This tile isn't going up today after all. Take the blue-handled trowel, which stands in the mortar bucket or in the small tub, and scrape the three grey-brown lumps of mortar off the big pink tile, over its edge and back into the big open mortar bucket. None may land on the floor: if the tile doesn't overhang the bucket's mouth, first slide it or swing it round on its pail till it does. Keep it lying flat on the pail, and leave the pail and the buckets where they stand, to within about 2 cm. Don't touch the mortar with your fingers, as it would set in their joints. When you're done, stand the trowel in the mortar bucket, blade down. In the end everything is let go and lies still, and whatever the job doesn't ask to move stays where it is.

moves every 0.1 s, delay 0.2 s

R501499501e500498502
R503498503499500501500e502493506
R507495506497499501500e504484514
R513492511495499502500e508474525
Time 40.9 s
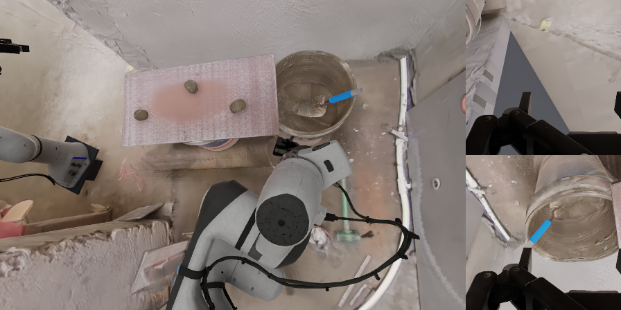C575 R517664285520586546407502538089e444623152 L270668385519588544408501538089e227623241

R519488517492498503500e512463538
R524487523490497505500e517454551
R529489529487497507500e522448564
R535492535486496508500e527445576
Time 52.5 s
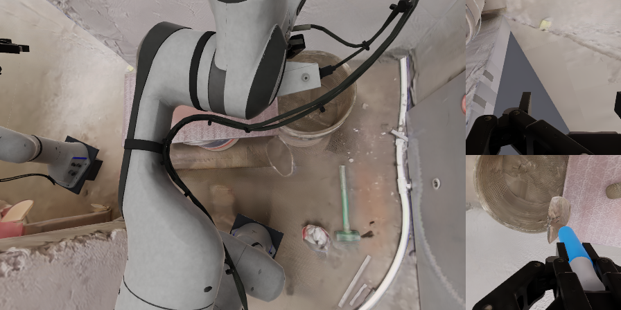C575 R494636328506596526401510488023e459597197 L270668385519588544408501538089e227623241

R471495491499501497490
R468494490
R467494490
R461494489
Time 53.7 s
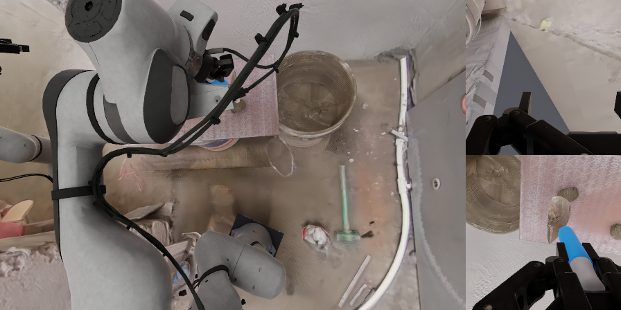C575 R462633319509596525402512488023e452600186 L270668385519588544408501538089e227623241

R481496497
R484496498
R486496498
R488495499
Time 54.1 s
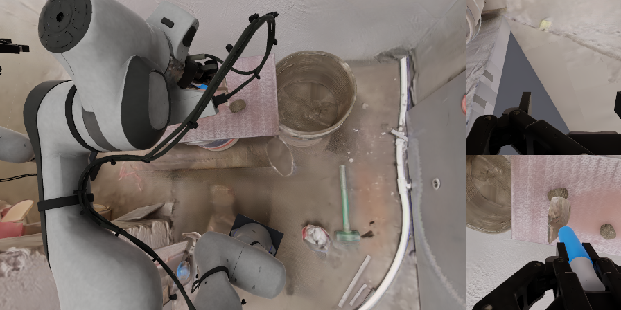C575 R455633317509596525402512488023e451601185 L270668385519588544408501538089e227623241

R489495499
R489495500
R489494500
R491494501
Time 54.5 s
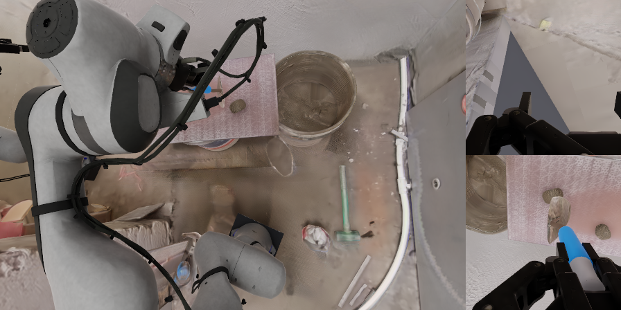C575 R452633316509596525401512488023e451601184 L270668385519588544408501538089e227623241

R494494501
R496494502
R498494502
R498495502
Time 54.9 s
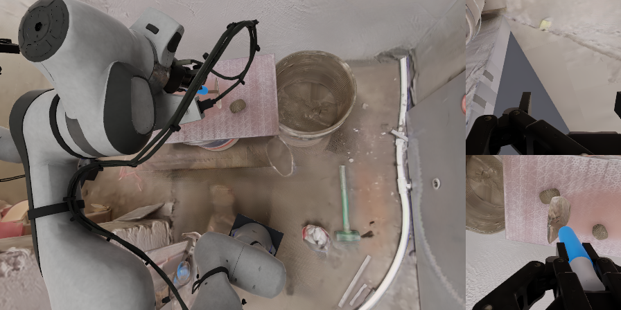C575 R450633315509596525402513488023e451601183 L270668385519588544408501538089e227623241

R498495502
R498495503
R499496503
R500497504
R502499504
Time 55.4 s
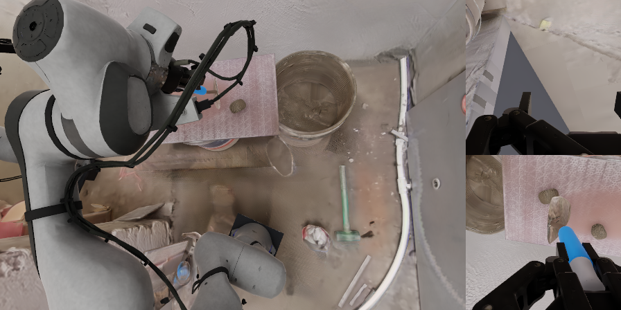C575 R449632315509596525401512489023e450601184 L270668385519588544408501538089e227623241

R502500503
R501501502
hold
hold
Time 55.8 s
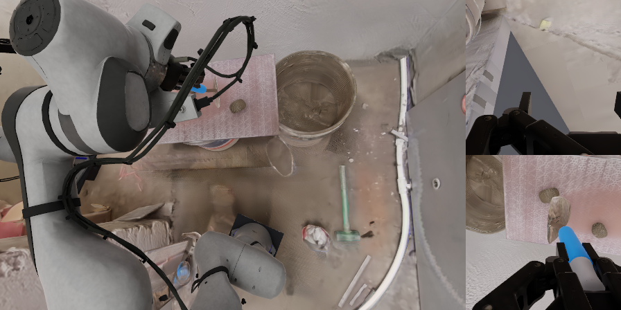C575 R449631316509597525401512489023e450601185 L270668385519588544408501538089e227623241

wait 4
R503515498
R505530498499501500490
R506534498
R507542499
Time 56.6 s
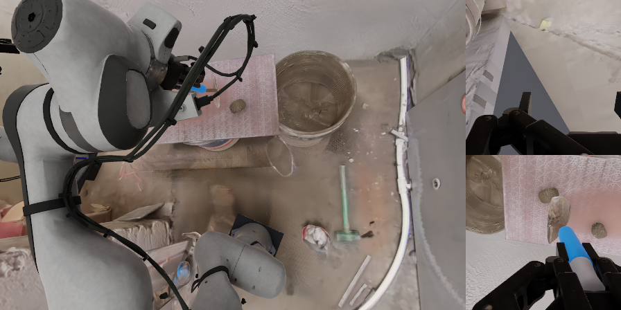C575 R449632316509597524401512489023e450601185 L270668385519588544408501538089e227623241

R508546498501500500490
R507540497
R509533497
R511525498503499499490
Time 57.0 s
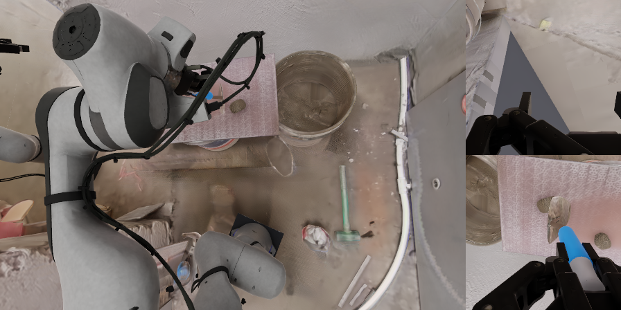C575 R451643316508598520401511490023e450601185 L270668385519588544408501538089e227623241

R522515502503499499490
R533509504503498499490
R545505507503498499490
R551503509503498499490
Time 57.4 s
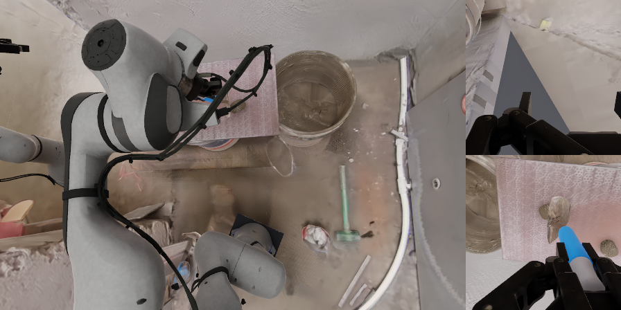C575 R454650316508598520401510491023e450601184 L270668385519588544408501538089e227623241

R552504511502498498490
R553505512502498498490
R554506513501498497490
R554505514501498497490
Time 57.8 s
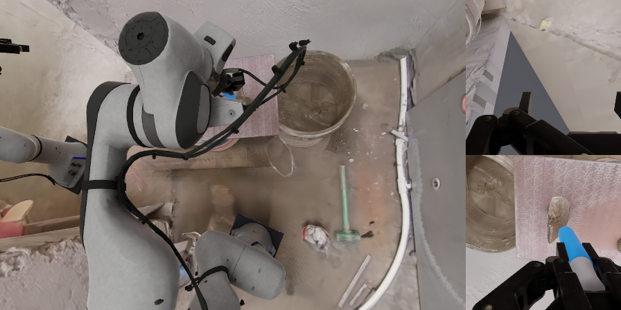C575 R467650318507597521401509491023e451601185 L270668385519588544408501538089e227623241

R555505514501498496490
R557504515500498495490
R556503516500498495490
R556503516500498496490
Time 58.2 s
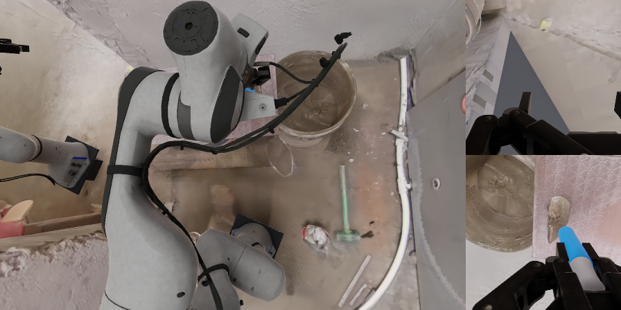C575 R480650321505597522401507492023e453599189 L270668385519588544408501538089e227623241

R557503517500498496490
R556503517500497496490
R537481513500497496490
R517458508500497495490
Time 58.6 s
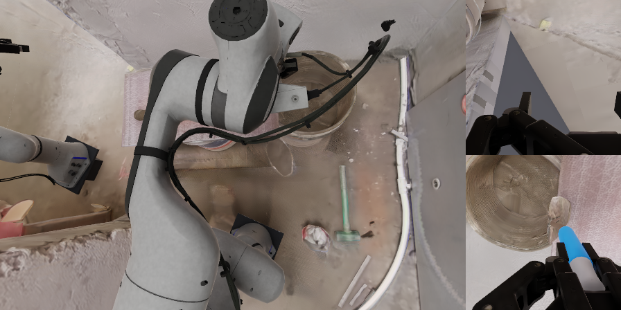C575 R494650324505597522401507492023e456598194 L270668385519588544408501538089e227623241

R490460504499498495490
R470471499499498496490
R458487497499499497490
R464498496499500497490
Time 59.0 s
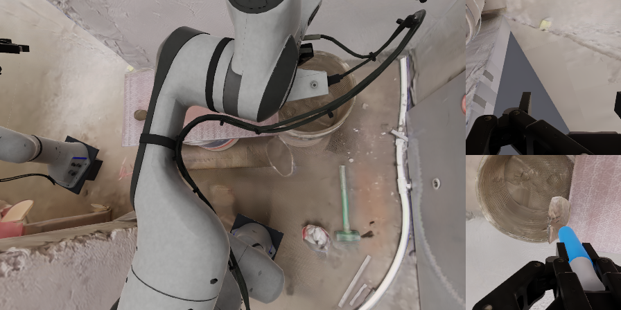C575 R499641327506597524401509491023e458597198 L270668385519588544408501538089e227623241

R462501494
R461501493
R456502491
R464502492499501498490
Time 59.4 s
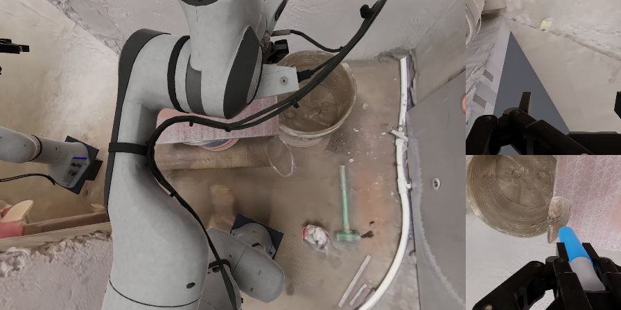C575 R487638327507597523401510490023e456597196 L270668385519588544408501538089e227623241

R462503491
R460503491500502499490
R455503491
R462503492
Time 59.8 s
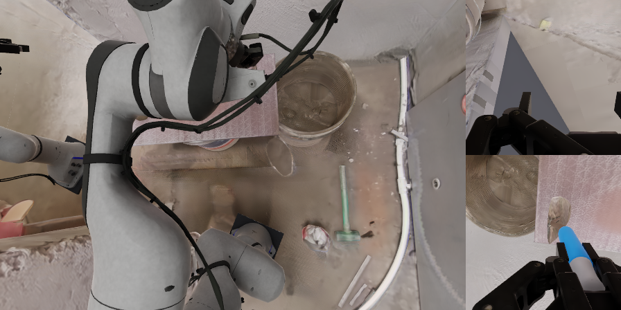C575 R475637326509597522401511490023e454598194 L270668385519588544408501538089e227623241

R461502491
R460501491
R456501491
R463501492500502500490
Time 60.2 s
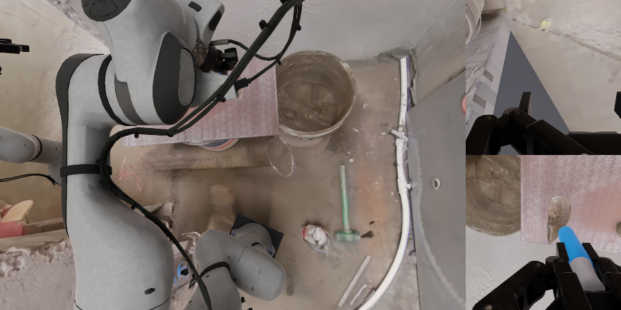C575 R463637324509597522401511491023e452599192 L270668385519588544408501538089e227623241

R462500493
R460498493
R455497494
R463498495
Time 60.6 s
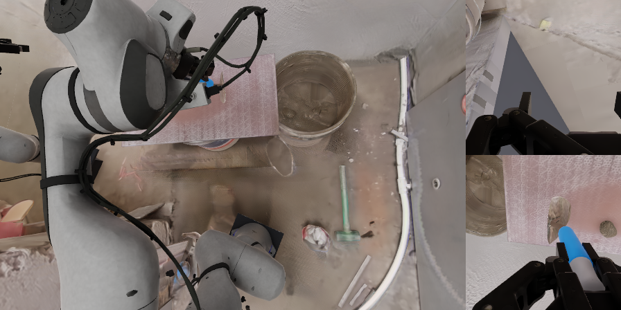C575 R451637322509597522401511492023e451599191 L270668385519588544408501538089e227623241

R461497495
R460498495500502500490
R455497495
R462498496
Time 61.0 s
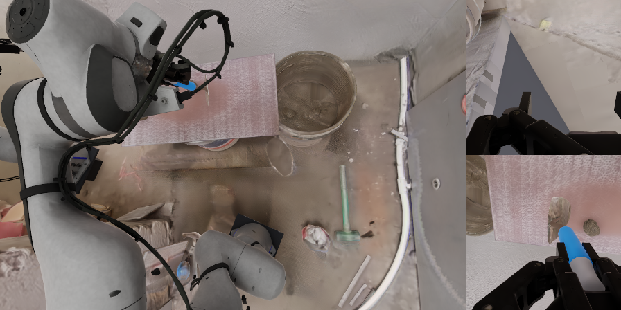C575 R439637321510597522401512492023e449600191 L270668385519588544408501538089e227623241

R461498497
R459498498
R454498498
R462498499
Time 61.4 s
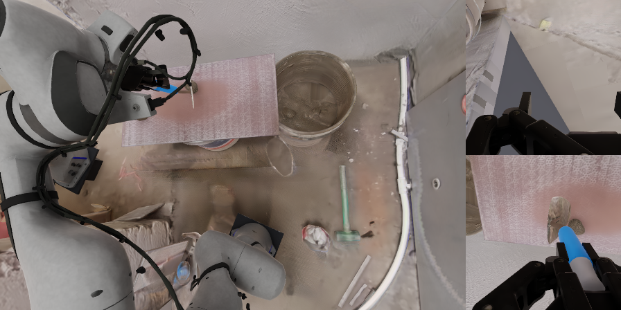C575 R427636319511597522401512494023e448600191 L270668385519588544408501538089e227623241

R461497498500501501490
R460497498
R455496498
R463497499
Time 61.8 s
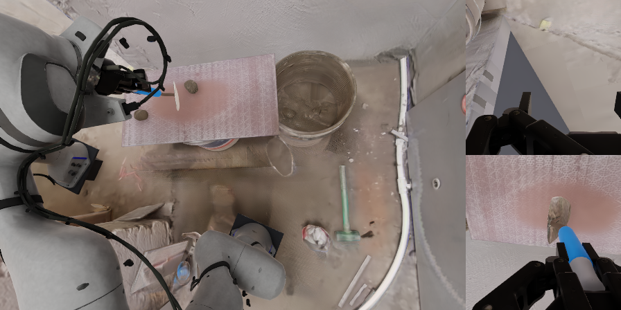C575 R414635318510597522401512494023e447600193 L270668385519588544408501538089e227623241

R463496499500502499490
R464496501
R460495501
R468496503
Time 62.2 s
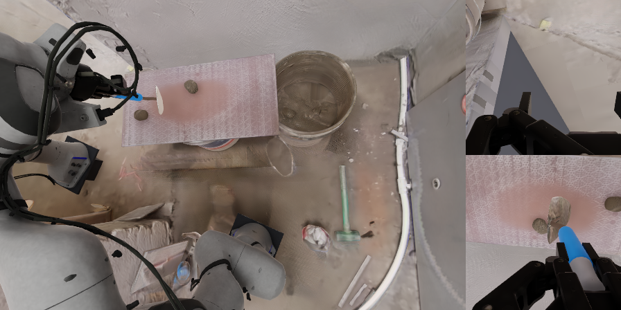C575 R401635316508597522401510494023e447599197 L270668385519588544408501538089e227623241

R467495503
R465494503
R459494502500502499490
R466495502
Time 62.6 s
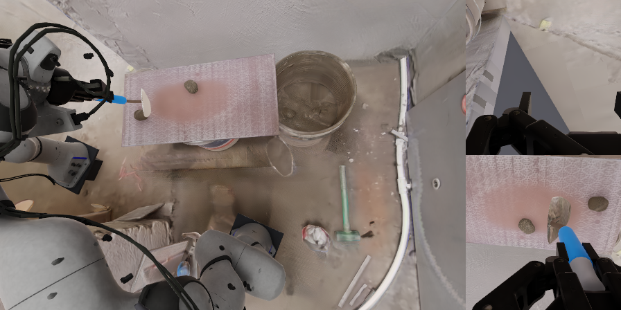C575 R389635314509597522401511495023e448599203 L270668385519588544408501538089e227623241

R464494502
R462494503
R457494502
R459497502
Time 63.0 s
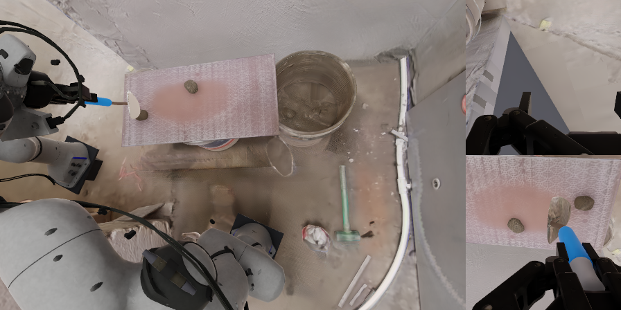C575 R379634313512597522401513497023e450598214 L270668385519588544408501538089e227623241

R459501501497500504490
R462504501497500503490
R464504499
R467503497
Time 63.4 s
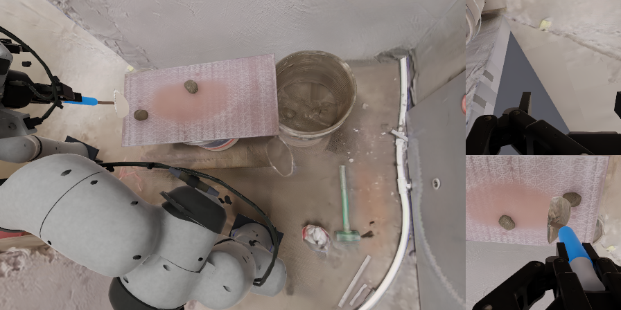C575 R370631313511597522401512498023e454601232 L270668385519588544408501538089e227623241

R472502496
R476501496
R479501497502499498490
R480502497503499498490
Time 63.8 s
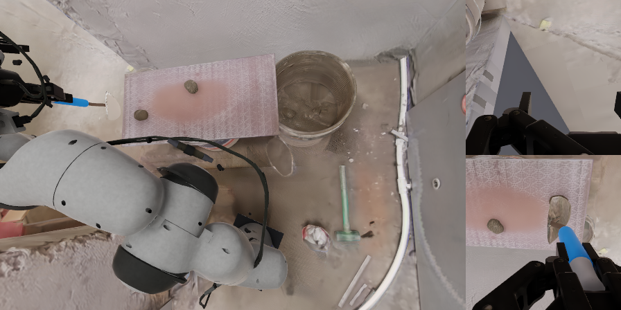C575 R363632313509598519400509498023e451605241 L270668385519588544408501538089e227623241

R480502497503499498490
R480503497503499498490
R483503497503499497490
R485503497503499498490
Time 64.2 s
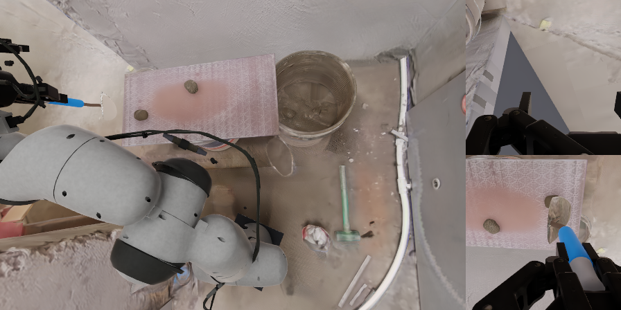C575 R359631313509598519400509499023e448607243 L270668385519588544408501538089e227623241

R487503497502499498490
R489503497503499498490
R490503497503499497490
R490503497503499497490
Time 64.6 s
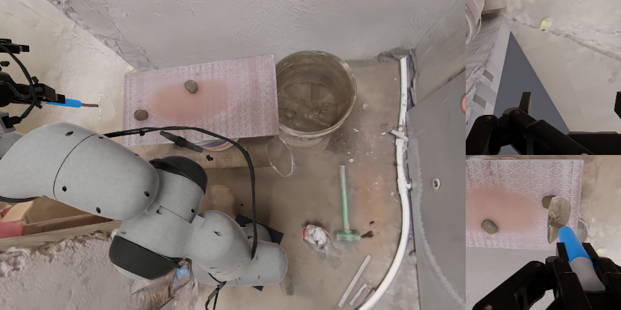C575 R358631313509598519400509499023e446608245 L270668385519588544408501538089e227623241

R491503496503499498490
R493502496
R497501499
hold
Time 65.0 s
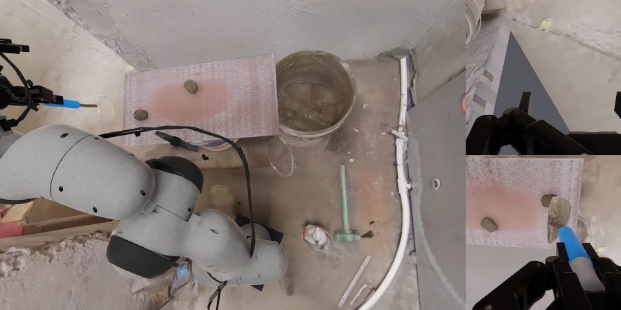C575 R356632312510597521401511498023e444609245 L270668385519588544408501538089e227623241

R501500502
hold
hold
hold
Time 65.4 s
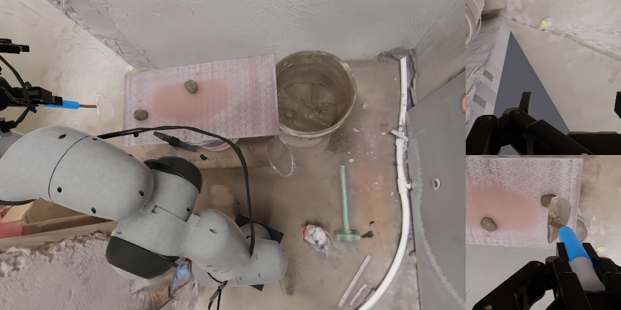C575 R355632312511597521401511499023e444609244 L270668385519588544408501538089e227623241

hold
R502515501
R503530501
R506532500500501500490
R509540496
R511543494
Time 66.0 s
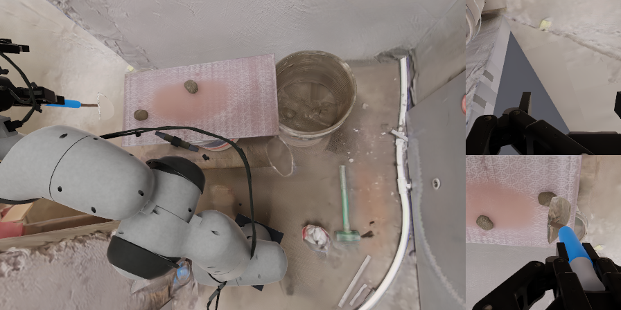C575 R354636314510597523401510498023e446608244 L270668385519588544408501538089e227623241

R510536492499503499490
R513530492
R515522493
R526513494
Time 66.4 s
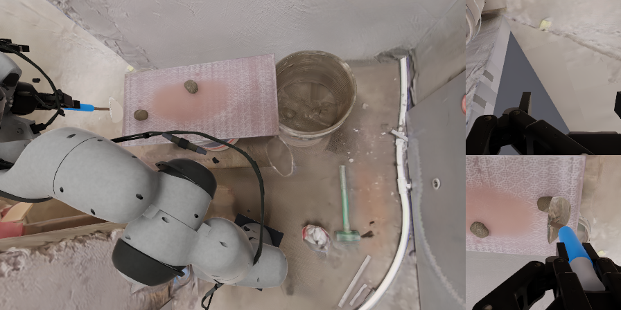C575 R356647315510597522401511498023e450606242 L270668385519588544408501538089e227623241

R537506496
R548502498
R554500500
R557502500503500497490
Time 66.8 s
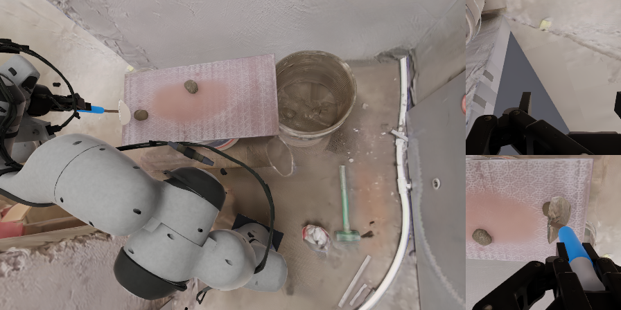C575 R361651315509598520400509500023e454603237 L270668385519588544408501538089e227623241

R544503499504501496490e470492420
R547503500505501494490
R550503501504502495490
R555504503503501496490
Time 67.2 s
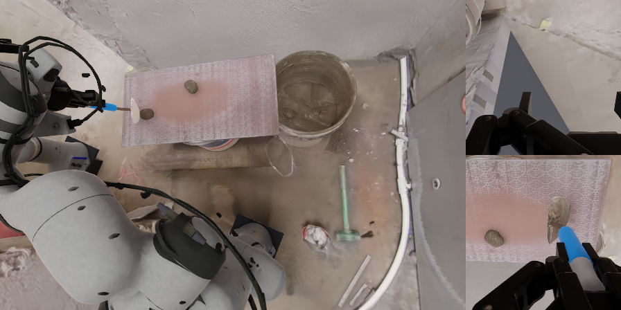C575 R373650316506598519400507499023e452598219 L270668385519588544408501538089e227623241

R544503503502501497490
R544503502
R543504500
R547504501
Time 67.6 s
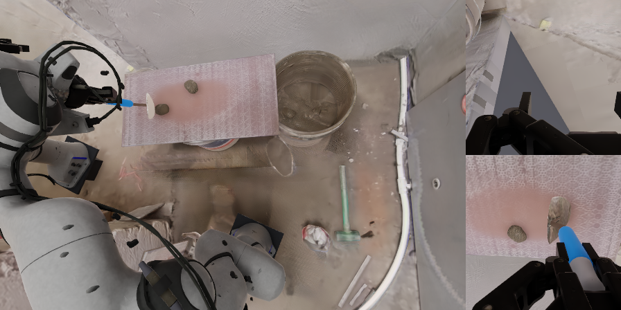C575 R387650318510597521401510500023e448598206 L270668385519588544408501538089e227623241

R536504499
R538505499
R539505499
R545505500
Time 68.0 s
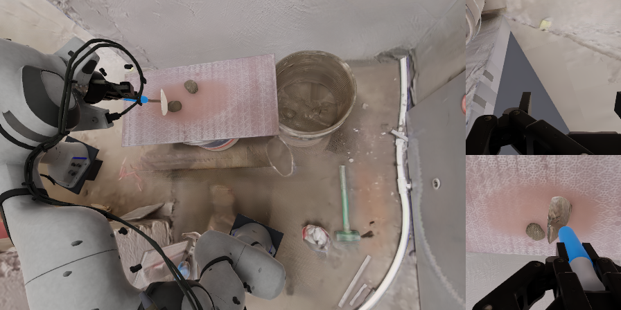C575 R399650320511597522401511501023e448599201 L270668385519588544408501538089e227623241

R536505499
R537506499
R539507499
R545507500
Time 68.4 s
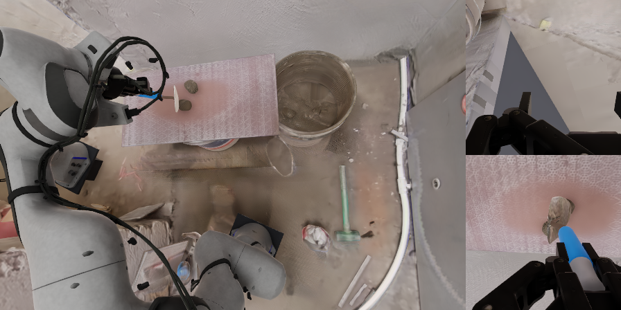C575 R410650322511597522401511501023e448599197 L270668385519588544408501538089e227623241

R537507499
R539508499
R541509499
R547509500
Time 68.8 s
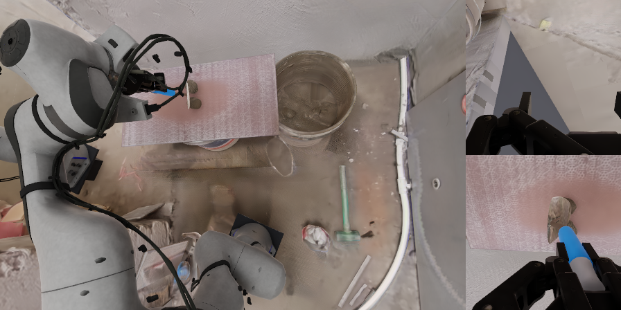C575 R421649324511597523401511501023e449599195 L270668385519588544408501538089e227623241

R539509499
R541510500
R544510500
R551510501
